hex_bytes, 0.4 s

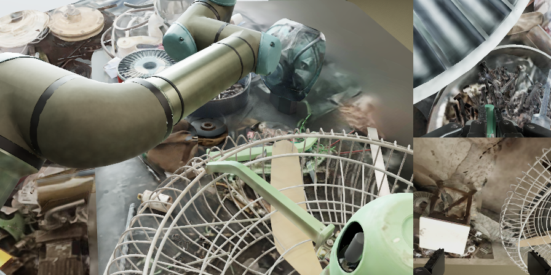R 400 337 -113, 34 89 32, -69 0 72, 88. L -26 673 1018, -16 93 34, 5 -34 94, 9. Camera 745, 0 65 76, 100 0 0

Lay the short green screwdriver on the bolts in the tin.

8008008008008008000007F47FD8137F47F680EBA3
